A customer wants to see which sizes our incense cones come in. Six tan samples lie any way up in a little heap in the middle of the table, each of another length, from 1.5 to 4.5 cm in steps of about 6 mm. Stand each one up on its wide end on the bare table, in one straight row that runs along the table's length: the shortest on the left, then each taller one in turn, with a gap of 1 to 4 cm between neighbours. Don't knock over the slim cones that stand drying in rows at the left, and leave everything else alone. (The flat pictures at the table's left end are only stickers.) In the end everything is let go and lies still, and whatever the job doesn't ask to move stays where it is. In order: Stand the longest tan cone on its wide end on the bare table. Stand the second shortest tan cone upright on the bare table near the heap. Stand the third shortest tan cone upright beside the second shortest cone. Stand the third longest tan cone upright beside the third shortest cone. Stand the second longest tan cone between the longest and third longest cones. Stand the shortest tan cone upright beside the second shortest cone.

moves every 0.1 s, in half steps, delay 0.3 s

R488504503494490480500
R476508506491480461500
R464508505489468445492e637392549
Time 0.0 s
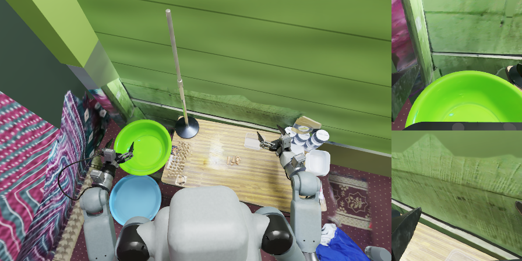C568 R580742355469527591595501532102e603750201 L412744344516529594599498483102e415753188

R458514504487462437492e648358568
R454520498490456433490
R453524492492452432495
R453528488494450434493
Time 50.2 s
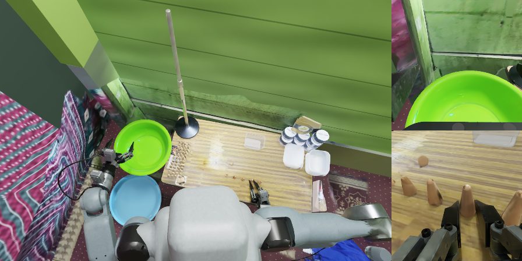C568 R570801303478544587597500524022e643699248 L412744344516529594599498483101e415753188

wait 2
R501490494
R503482486
R502464480
R502452476
R494444497492488503500
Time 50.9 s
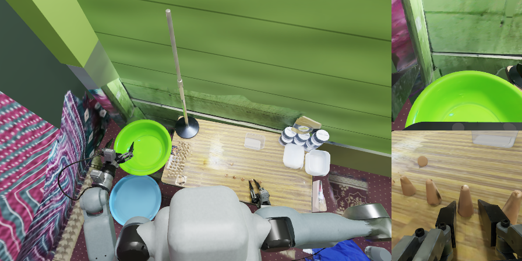C568 R571800303479544587597499524026e643698249 L412744344516529594599498483101e415753188

R485444517486478505500
R478444546483468507500
R469452559479460510500
R466452571481456510500
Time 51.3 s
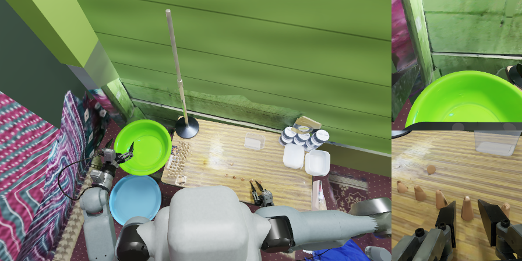C568 R570792300473548584595502530026e643685253 L412744344516529594599498483101e415753188

R460456576479454508500e457392496
R456466576476454500500e472430474
R459466584478458496500
R456478578479464486500
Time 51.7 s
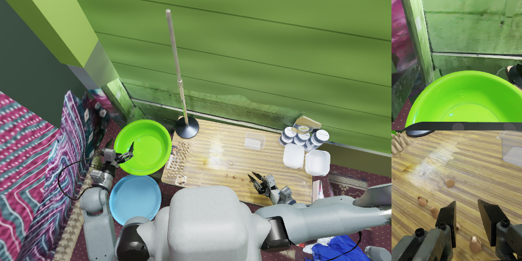C568 R564785310449558564584516552026e636658259 L412744344516529594599498483101e415753188

R458494568478470476500
R454504548477478470500
R459512536481484463500
R461518519483486459500
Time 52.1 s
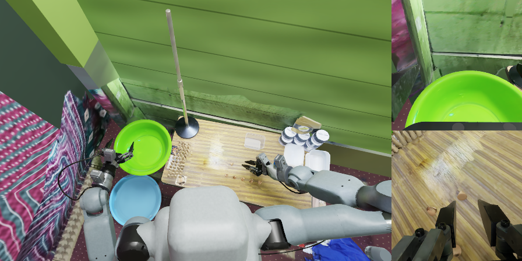C568 R556783322441573533568524569026e633652258 L412744344516529594599498483101e415753188

R465520511483488459500
R468526499482490457500e382422673
R475534492482490453500e342412676
R485538487482488453500
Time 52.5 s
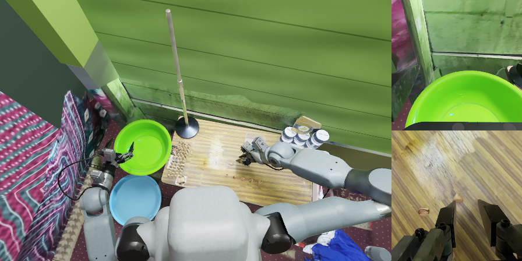C568 R551786328462591515568516572026e632659272 L412744344516529594599498483101e415753188

R487536489482490457500
R488526495487494469500e356470582
R490518499492496481500e376470551
R504508502497498488500
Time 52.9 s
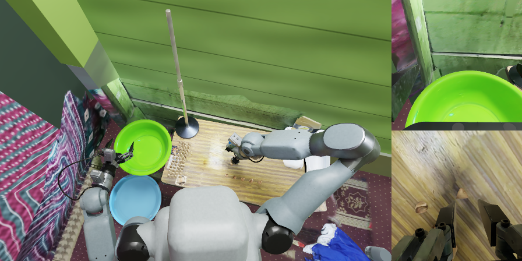C568 R547793326493600500567505574026e606647301 L412744344516529594599498483101e415753188

R506502503
R504502502
R504502500
R504500498
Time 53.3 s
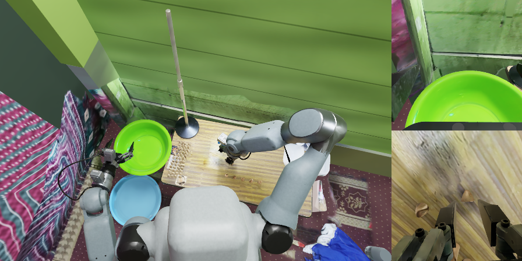C568 R545795325505600495566500575026e586643312 L412744344516529594599498483101e415753188

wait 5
R502514500502498502500
R502528500502494502500
R503532494e463504517
R502530496e455500518
R504520502
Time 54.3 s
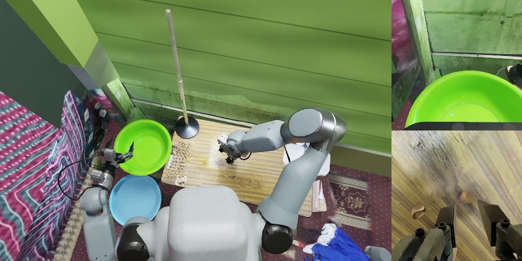C568 R545797326505600496565500576026e585643313 L412744344516529594599498483101e415753188

R502514502
R500508504502500502485
R500504504502500502485
R500500500500500500489e484494501
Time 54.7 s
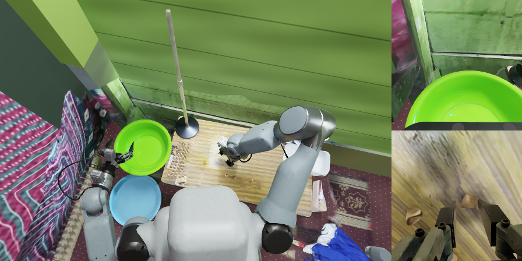C568 R546802324505600496564500577026e580645316 L412744344516529594599498483101e415753188

R498500500500500500495e480492500
R498488500500500500495
R500476500500500500495
R498464500500500500505
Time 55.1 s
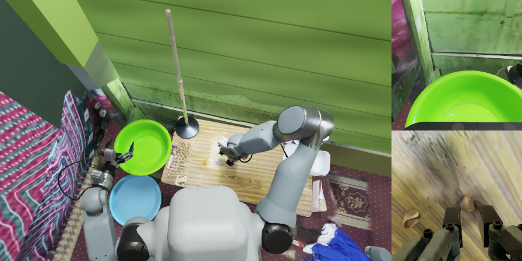C568 R546803325505600496564500577017e579644316 L412744344516529594599498483101e415753188

R496458500
R496472502
R496490502
hold
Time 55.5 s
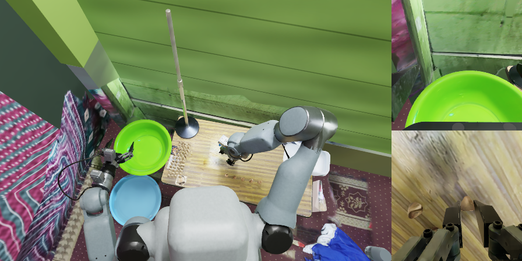C568 R546798325506600496564499577016e579641313 L412744344516529594599498483101e415753188

hold
hold
hold
hold
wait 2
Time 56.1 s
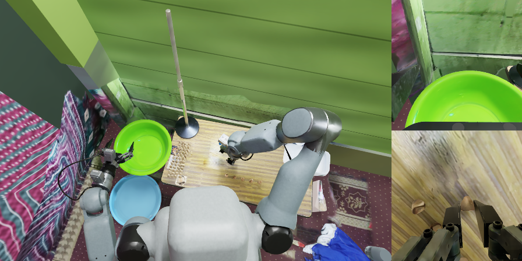C568 R546795325505600496564499577016e580638311 L412744344516529594599498483101e415753188

hold
R496494498505500514500
R492486497510500527500
R493482489513504537500
R489480485516504543500e615508432
R490480481516504545500e614520426
R491480483516504543500
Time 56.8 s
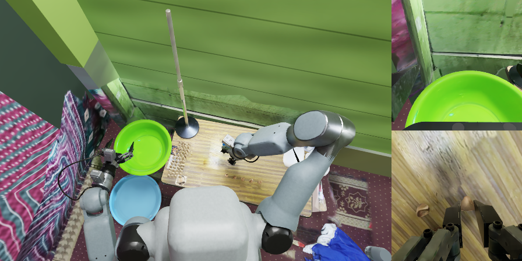C568 R544794326491600502563504577016e590638306 L412744344516529594599498483101e415753188

R489484483516504543500
R489484483516506543500
R486488481518508543500e590566426
R482490481521510540500e582578431
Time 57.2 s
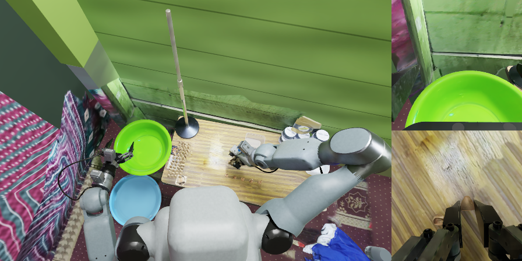C568 R540789324460590516561514578016e612643292 L412744344516529594599498483101e415753188

R478496478523514536500
R476502476527518532500
R474514472526526524500
R473522470526532518500
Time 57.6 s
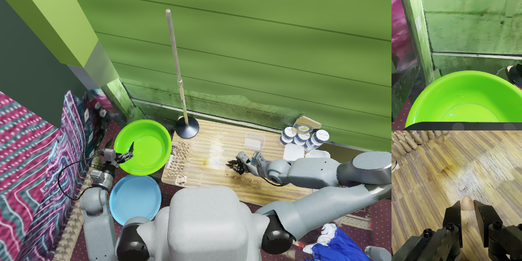C568 R536785322436570532559519578016e630658277 L412744344516529594599498483101e415753188

R472524472525536514500
R480530482525542508500
R485530493528548504500e428704245
R483536489524548504500e398664316
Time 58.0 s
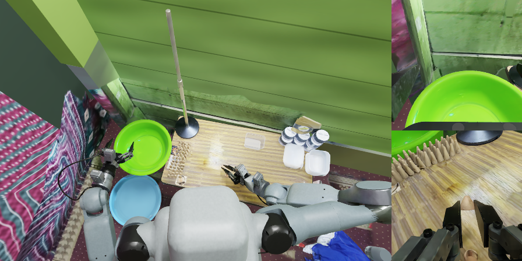C568 R530788317434550556569512571016e640686257 L412744344516529594599498483101e415753188

R483542487516536503500
R491546489512526501500
R498544494506514499500
R499542494500506500500
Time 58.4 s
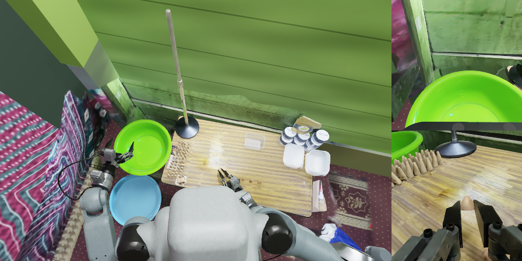C568 R527792316454535581587501549016e630723212 L412744344516529594599498483101e415753188

R502524500
R500516498
R500510498
R500510498
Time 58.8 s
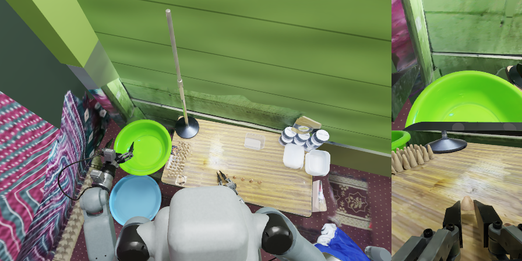C568 R526799315461531587591500541016e621733203 L412744344516529594599498483101e415753188

R502510496
R502508496
R501510494
R501512494
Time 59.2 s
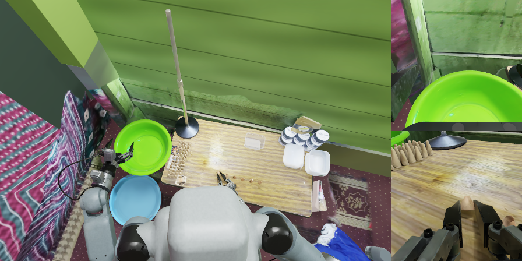C568 R526801315461531587591500541016e620734203 L412744344516529594599498483101e415753188

R501510494500500498514
R501510494498500498511
R502508496498502498508
R500504498
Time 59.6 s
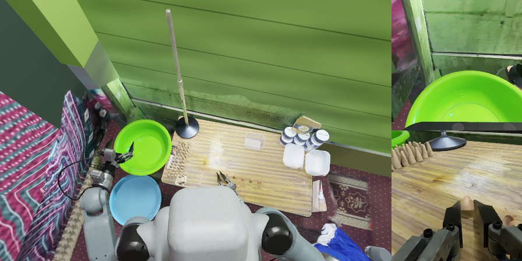C568 R526801315461530587591499541018e620734203 L412744344516529594599498483101e415753188

hold
hold
hold
hold
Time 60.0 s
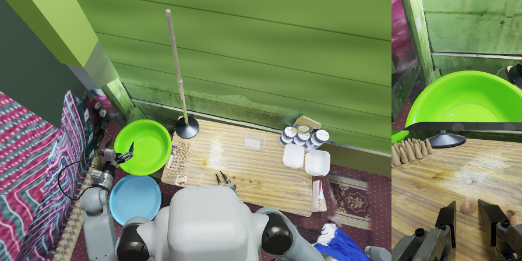C568 R526802314462531587592499540026e620734203 L412744344516529594599498483101e415753188

R503494494
R505488488
R509472483500498502512
R510458481500500502512
R509446485500500500521
R501438490502500500515
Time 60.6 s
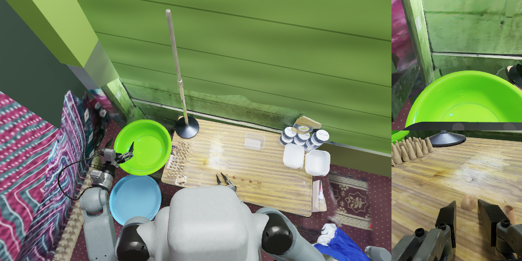C568 R527801312462532587591499540028e621732202 L412744344516529594599498483101e415753188

R500446498502500500509
R498460502
R500478504
R500490502
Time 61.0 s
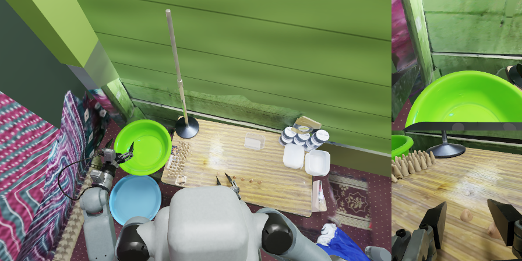C568 R529791309462532587592499540049e625724203 L412744344516529594599498483101e415753188

hold
R500496502
R500496504
R500496502
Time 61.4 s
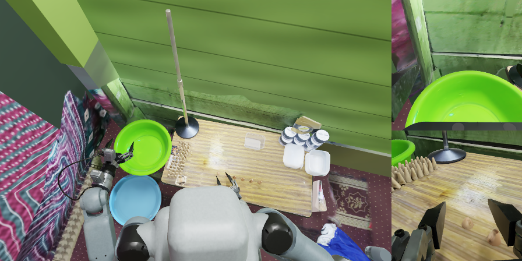C568 R528788309462532587591499540050e626722203 L412744344516529594599498483101e415753188

hold
hold
hold
hold
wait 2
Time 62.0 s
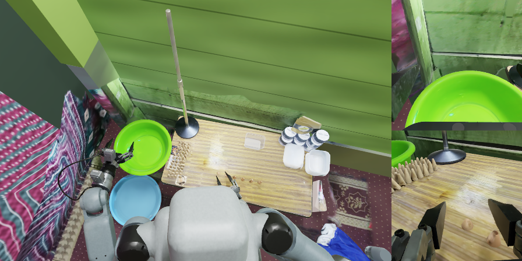C568 R528788309462531587592499540050e626722203 L412744344516529594599498483101e415753188

hold
hold
hold
hold
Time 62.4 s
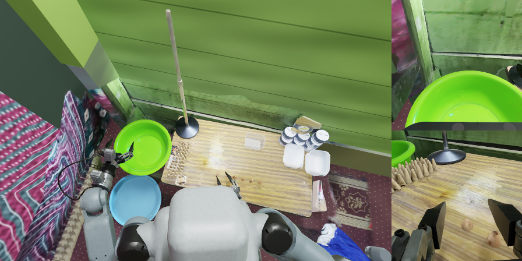C568 R528788309462531587592499540050e627722203 L412744344516529594599498483101e415753188

hold
hold
hold
hold
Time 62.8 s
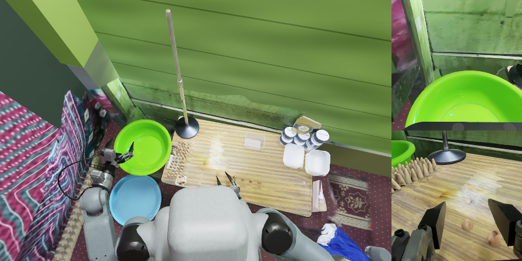C568 R528788309462531587592499540050e627722203 L412744344516529594599498483101e415753188

done
